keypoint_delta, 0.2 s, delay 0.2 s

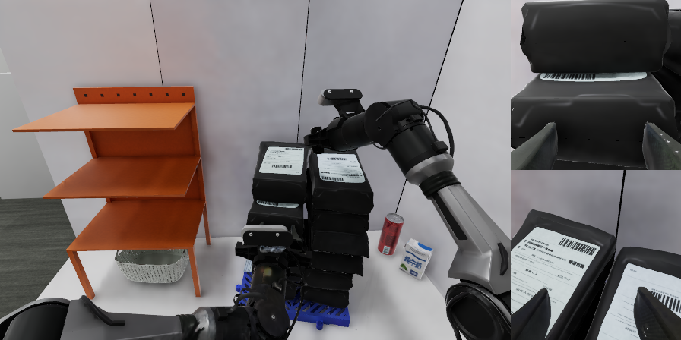R 150 214 562, -24 48 85, 96 2 26, 55. L 43 368 441, 18 2 98, 98 1 -18, 58. Camera 683, 0 45 89, 100 1 0

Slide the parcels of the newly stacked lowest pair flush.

R454508529492500491480496500 L505504526506500499498498502
